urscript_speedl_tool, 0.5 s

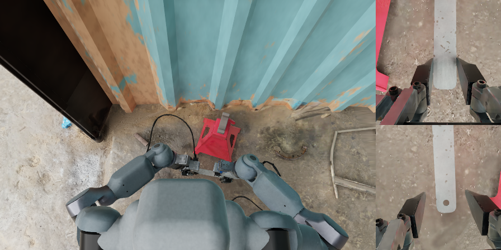R 155 1440 201, -25 97 4, 17 0 98, 48. L 43 1456 222, 53 84 -8, -15 0 -99, 27. Camera 1537, 0 95 30, 100 0 0

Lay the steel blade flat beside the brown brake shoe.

speedl(in_tool([-0.009, -0.001, 0.030, 0.00, -0.01, 0.00]), a=5) # right
rq_move(149) # right
speedl(in_tool([0.000, 0.000, 0.000, 0.00, 0.00, 0.00]), a=5) # left
rq_move(255) # left
